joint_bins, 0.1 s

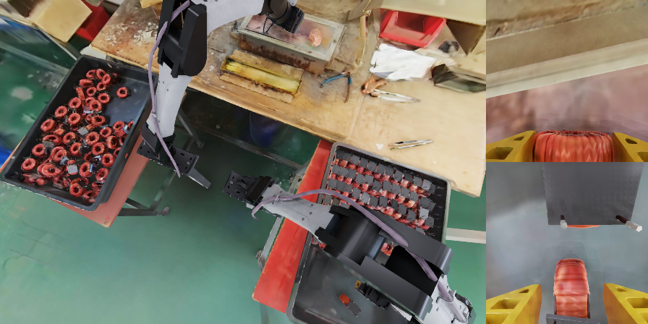R joints -103 126 91 -56 0 0, -94 -566 -4, 0 1 -100, -97 23 0, 42. L joints -22 132 117 -32 -6 -6, 575 -41 134, 68 -15 -72, -22 -97 0, 50. Camera -77 -168 654, 23 12 -96, 41 -91 -1

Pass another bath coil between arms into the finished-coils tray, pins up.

127 127 128 126 128 127 114 128 128 128 128 128 128 19
